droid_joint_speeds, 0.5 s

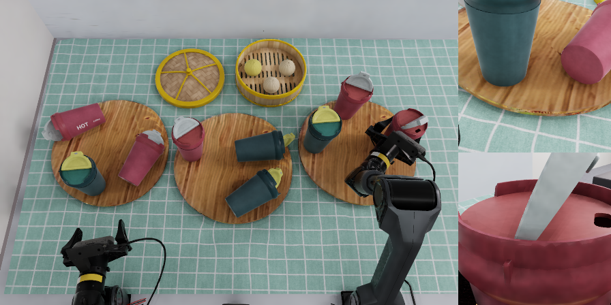R joints -4 122 -47 43 -67 -13, 454 -462 97, 73 -68 -10, -68 -73 2, 77. L joints 7 -2 2 2 28 -7, 164 332 104, 90 15 -40, 20 -98 7, 100. Camera 6 1 969, 39 2 -92, 2 -100 -1

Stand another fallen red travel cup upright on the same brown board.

[0.00, 0.00, -0.01, 0.01, -0.02, -0.01, 0.00, 0.00, 0.00, 0.00, 0.00, 0.00, 0.00, 0.00]
